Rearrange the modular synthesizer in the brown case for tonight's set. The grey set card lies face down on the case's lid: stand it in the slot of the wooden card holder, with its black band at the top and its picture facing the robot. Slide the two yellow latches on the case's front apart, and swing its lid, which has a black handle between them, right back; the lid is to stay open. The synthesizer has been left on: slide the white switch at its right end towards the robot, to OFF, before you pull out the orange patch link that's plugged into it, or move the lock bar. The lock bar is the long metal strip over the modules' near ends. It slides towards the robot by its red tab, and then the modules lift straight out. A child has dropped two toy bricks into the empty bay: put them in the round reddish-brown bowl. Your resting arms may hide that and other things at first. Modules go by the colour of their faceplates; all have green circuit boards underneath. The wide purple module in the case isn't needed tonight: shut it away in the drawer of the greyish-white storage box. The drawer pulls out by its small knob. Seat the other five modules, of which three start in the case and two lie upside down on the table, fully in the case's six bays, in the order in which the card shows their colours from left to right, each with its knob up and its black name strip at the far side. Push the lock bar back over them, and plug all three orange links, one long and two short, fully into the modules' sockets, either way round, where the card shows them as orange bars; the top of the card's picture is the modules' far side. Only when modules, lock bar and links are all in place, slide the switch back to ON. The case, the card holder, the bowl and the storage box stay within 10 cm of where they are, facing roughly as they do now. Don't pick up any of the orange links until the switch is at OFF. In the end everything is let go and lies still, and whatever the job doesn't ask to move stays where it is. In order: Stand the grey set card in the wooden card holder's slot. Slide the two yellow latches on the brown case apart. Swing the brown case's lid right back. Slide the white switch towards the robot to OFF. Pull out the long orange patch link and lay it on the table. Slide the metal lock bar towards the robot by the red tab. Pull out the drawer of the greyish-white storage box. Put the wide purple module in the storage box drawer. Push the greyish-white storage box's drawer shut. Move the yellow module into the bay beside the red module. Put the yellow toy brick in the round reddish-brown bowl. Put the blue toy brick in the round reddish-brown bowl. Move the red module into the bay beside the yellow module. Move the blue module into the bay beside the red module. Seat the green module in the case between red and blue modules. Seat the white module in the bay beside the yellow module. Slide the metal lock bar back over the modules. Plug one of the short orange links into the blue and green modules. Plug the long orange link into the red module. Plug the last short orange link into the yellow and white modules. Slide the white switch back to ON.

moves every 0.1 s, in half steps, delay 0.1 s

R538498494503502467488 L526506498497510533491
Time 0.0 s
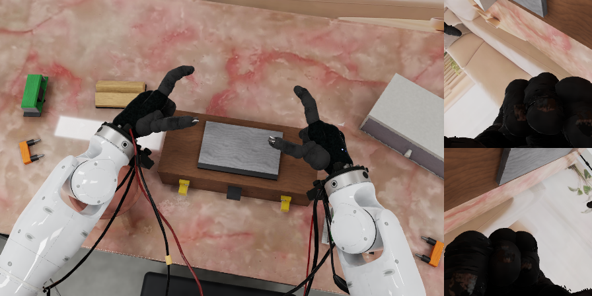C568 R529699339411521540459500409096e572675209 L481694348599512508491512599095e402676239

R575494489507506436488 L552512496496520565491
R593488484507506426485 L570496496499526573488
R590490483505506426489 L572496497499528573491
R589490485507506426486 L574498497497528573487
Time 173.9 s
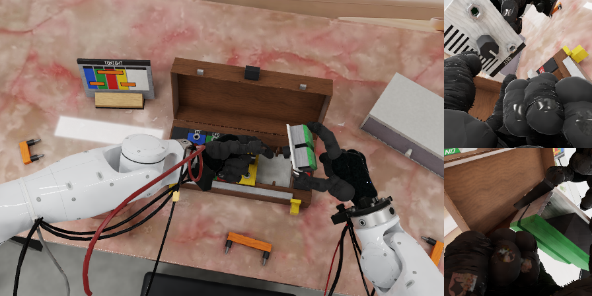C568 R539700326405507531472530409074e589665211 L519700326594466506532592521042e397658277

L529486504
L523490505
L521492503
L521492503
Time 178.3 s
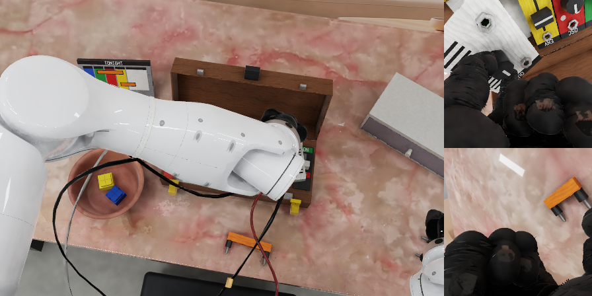C568 R611722286521597490456500410068e612602240 L528707329522596482504518598021e446616306

R501506490500506500500e509520466 L498530512534524535500
R499502496 L499540518516510512500
L492532513
L498514498
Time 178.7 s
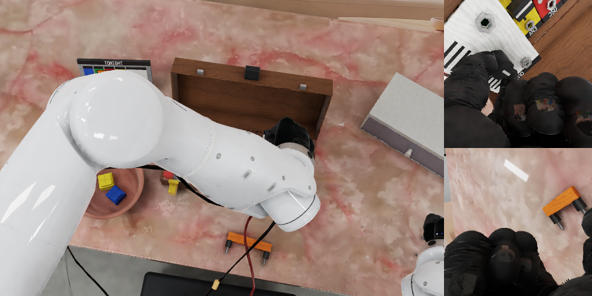C568 R611723285523597488455500411068e613607235 L528714330500600499516501599021e464610300

hold
hold
hold
L500504502502498498500
L500508502
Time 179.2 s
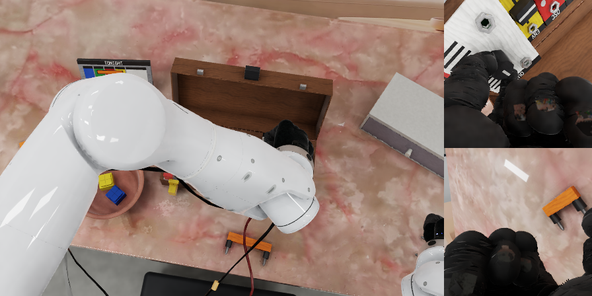C568 R611723285523597488455500411068e613608235 L528715331500600500516500599021e465611300

L500514500
L500514502
L500516500
L500516500
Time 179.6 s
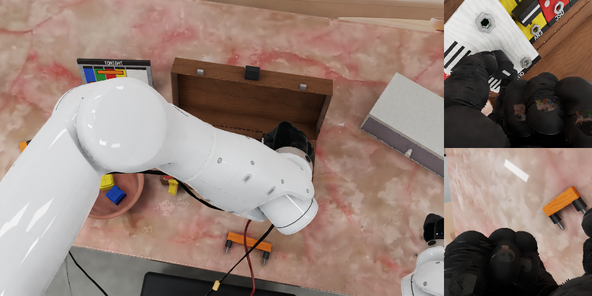C568 R611723285523597488455500411068e613608235 L528717331501600500516500599021e465613300

L500514498e511504494
L500514500e511502494
L500512502
L498512502
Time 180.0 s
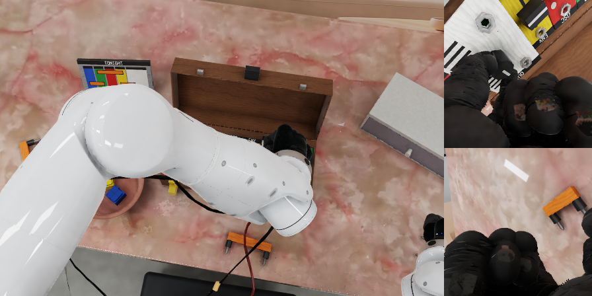C568 R611723285523597488455500411068e613608235 L528720331501600500516500599021e466614299

L498514500
L500514500
L500514498
L500514498
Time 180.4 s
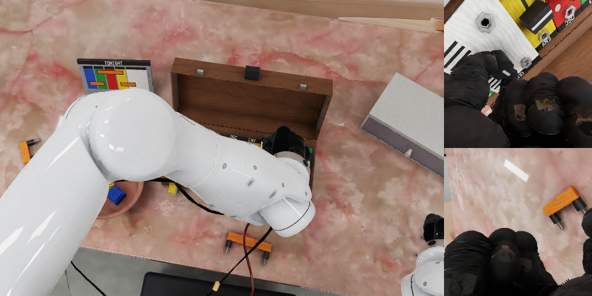C568 R611723285523597488455500411068e613608235 L528723331501600500516500599021e467617299

L500516500
L500514500
L500514500
L500514500
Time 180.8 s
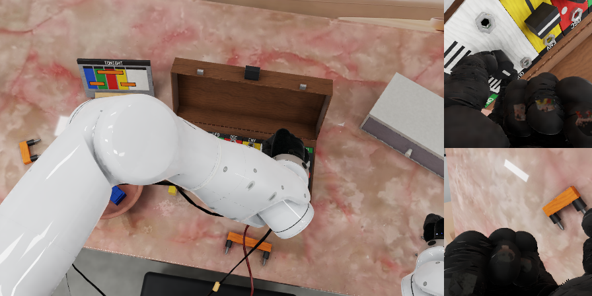C568 R611723285523597488455500411068e613608235 L528725331501600500516500599021e467619298

L500514500
L500500500
L500500500
hold
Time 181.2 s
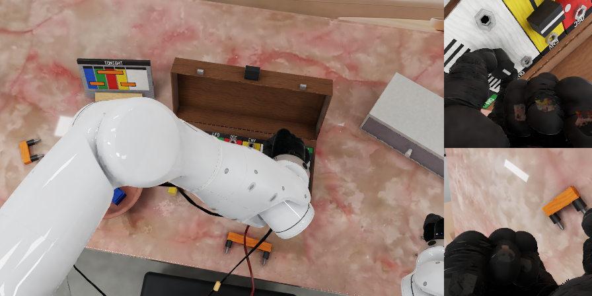C568 R611723285523597488455500411068e613608235 L529726331501600501516499599020e468620298

hold
hold
hold
R492462513503490506500 L500500500502500500514
R484424527507480509500 L498500500502500500511
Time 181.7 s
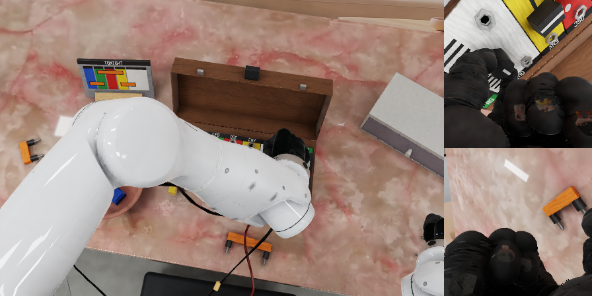C568 R610722285522597488458499409068e613604233 L529726331501600501516499599021e468619298

R484400539511478508500 L500496500500500500511
R480394545513476508500e486406460 L500492500500500500509
R481396549513474506500e479408471 L500476500500500500505
R481406551513476506500 L500462500
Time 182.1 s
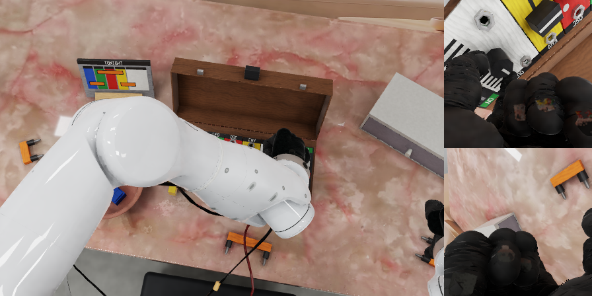C568 R605706290517599496472501404068e612592226 L529725331501600501516499599032e467618298

R474436556516462510500 L499452504
R469462561518448515500 L497450505
R471484561517448518500 L447456514512500496500
R469492567516448516500 L399460525519500495500
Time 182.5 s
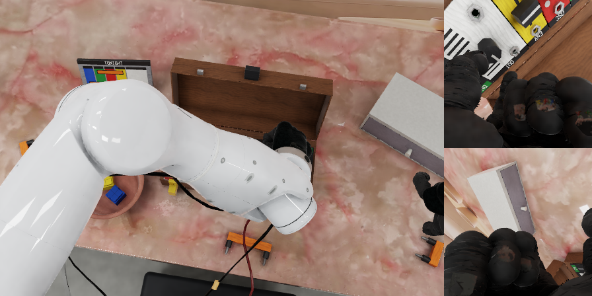C568 R596695304502599513508512401068e610586222 L526715331504600502515497599032e464609300

R462498572524482509500 L366466536524502500500
R462502570531516504500 L364468536524502500500
R443504565533524507500 L363470532522502501500
R444506559530522510500 L363472530522502499500
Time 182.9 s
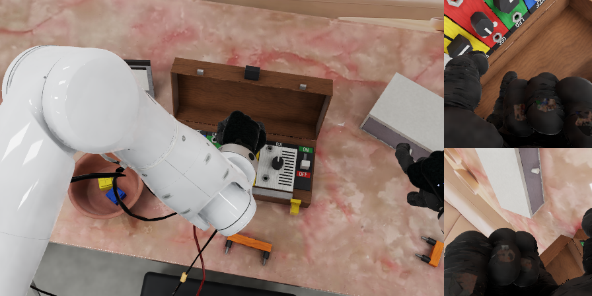C568 R588694319501594533512532406068e613605216 L499709338505598519516480597032e456599303

R467504537520518509500 L416484517512500500500
R462500560530528510500 L413486515512500502500e468486505
R440494590542530508500 L395474526520502497500e449488508
R442498561526518512500 L361476531520500499500
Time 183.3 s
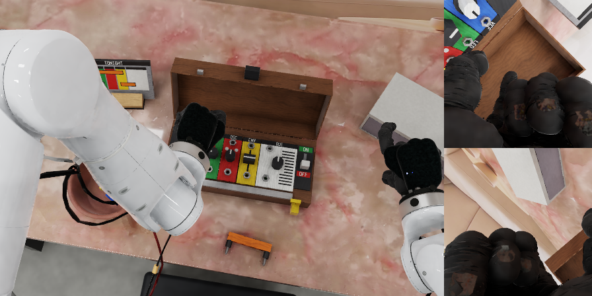C568 R582695328506587548499548412068e608637205 L483705342507595530517470594032e446596305

R473498524507506509500 L361476529520500499500
R501496506 L361476529520498499500
L361476529522498499500
L361474529522498499500
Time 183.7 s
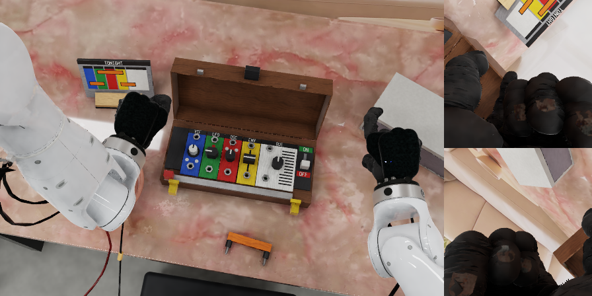C568 R577695333505584554492554417068e602651207 L453698350510588546517453586032e425596305

L359476529520498499500e360512472
L410486517512496498500
L463496508504494499500
hold
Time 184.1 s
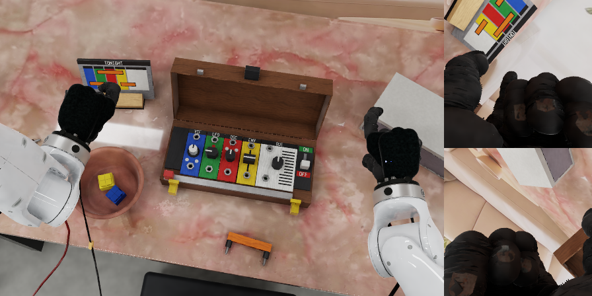C568 R577695333505584554492554417068e602651207 L435696353510584553516446582032e409597302

L504498501
hold
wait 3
R492494503502498500500e489514494
R487482506e462542475
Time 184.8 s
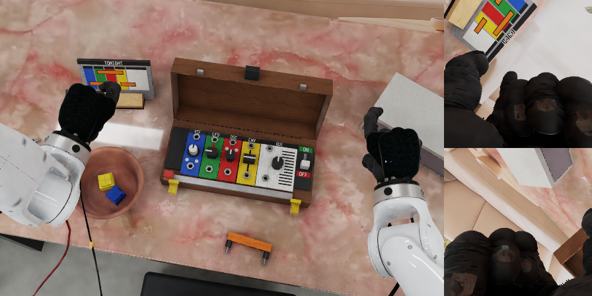C568 R576694333505584555492555417068e599653206 L435695354511584554516445582032e409598302

R496476501e437560459
R511482494500504502500e444548460
R513494492e470522478
R505500495
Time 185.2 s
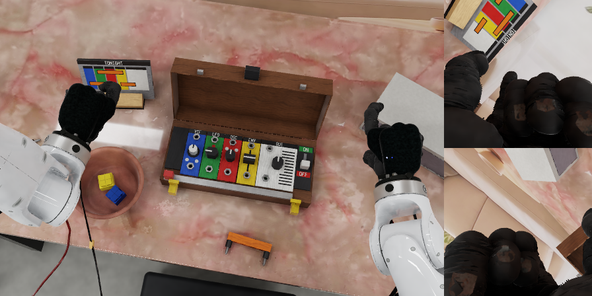C568 R576691333505584555492555417068e592660201 L435695354511584554516445582032e409598302

hold
hold
hold
R527524462486510498500 L530518471484500504500
R555550423471520496500 L562534442467500507500
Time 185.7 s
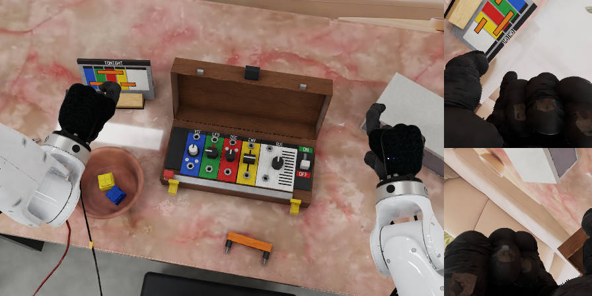C568 R578692332506585553491553416068e592660200 L436696353510585552516447583032e410597302

R567562405465522495500 L585536429460500506500
R567562403465522495500 L583536431462500506500
R567560403465522495500 L583536431462500506500
R567562403465524495500 L583536431463500508500
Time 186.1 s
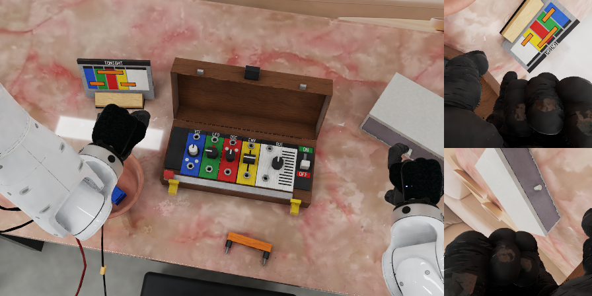C568 R591704314515594529477532408068e594653192 L450705339505596527516473595032e424592304

R567562405465524493500 L585536431462502506500e608476492
R565562405465522493500 L583536431462502506500e611478486
R569562405465522495500 L551518462481502505500
R569562405465524495500 L519502493
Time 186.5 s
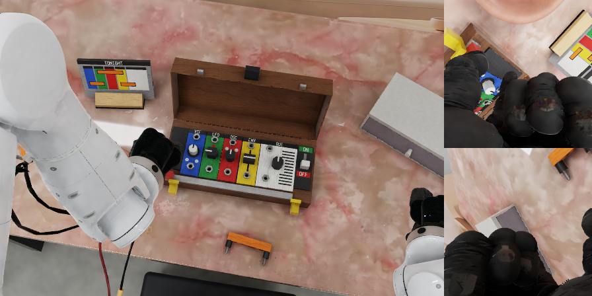C568 R604717294521598501462510408068e595649188 L465713325500600501516499599032e442589303

R542534443479514495500
R514510484496504499500 Le519494495
Le519494495
hold
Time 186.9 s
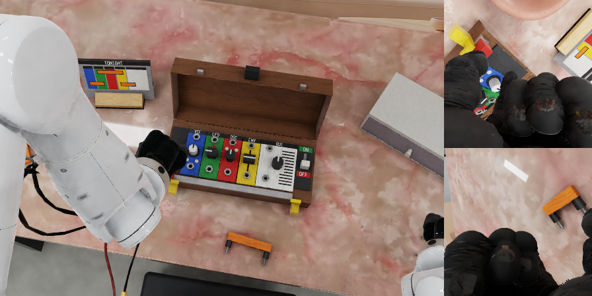C568 R611723285523597488454500411068e595648186 L466713324500600500516500599032e445588303

hold
hold
hold
hold
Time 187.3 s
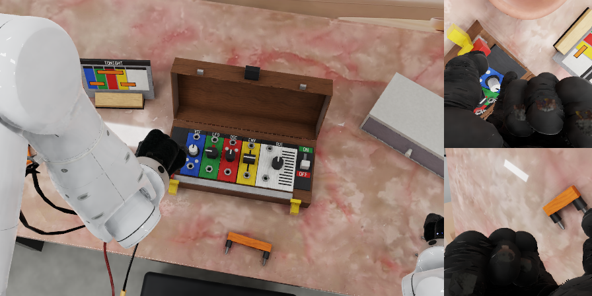C568 R611723285523597488454500411068e595648186 L466713325500600500516500599032e446588303

hold
hold
hold
L500518502
L500538502
